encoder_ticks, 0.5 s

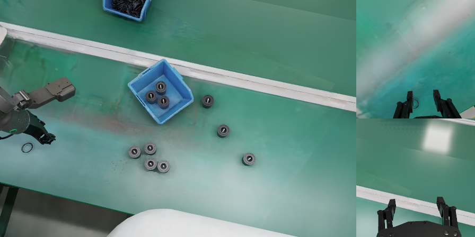R joints -7 18 22 -115 -10 54 48, 460 -339 206, 77 19 -60, 26 -96 3, 72. L joints -62 94 100 -116 -61 51 -10, 241 405 69, 7 -3 -100, -59 -81 -2, 36. Camera 126 45 903, 25 5 -97, 21 -98 0
1968,2252,2296,735,1937,2662,2589,72,1340,3120,3186,732,1358,2627,1933,36

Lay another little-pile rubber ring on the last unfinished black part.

1968,2252,2296,735,1937,2662,2589,72,1375,3163,3198,771,1496,2559,1809,36
